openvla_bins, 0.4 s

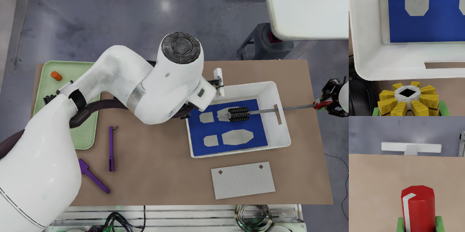R 544 -43 779, -5 23 97, 12 97 -23, 29. L 16 -39 693, 0 23 97, 22 95 -23, 49. Camera 847, 0 -23 -97

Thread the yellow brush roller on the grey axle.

128 128 128 128 128 128 0 164 139 126 129 131 139 30
